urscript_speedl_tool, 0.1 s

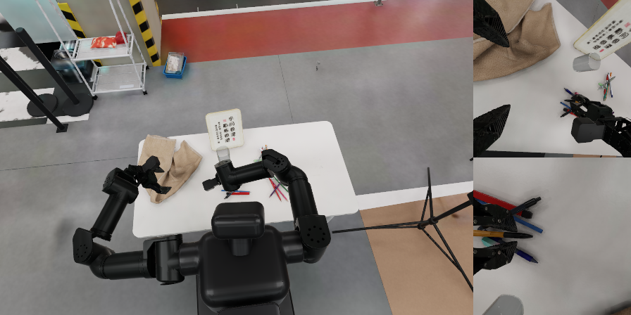R -70 1421 603, 2 98 20, -37 -18 91, 18. L -364 1269 566, 51 82 28, 47 0 -88, 95. Camera 1437, -2 88 48, 100 2 0

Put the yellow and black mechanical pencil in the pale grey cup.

speedl(in_tool([0.000, 0.000, 0.000, 0.00, 0.00, 0.00]), a=5) # right
rq_move(208) # right
speedl(in_tool([0.000, 0.000, 0.000, 0.00, 0.00, 0.00]), a=5) # left
rq_move(0) # left
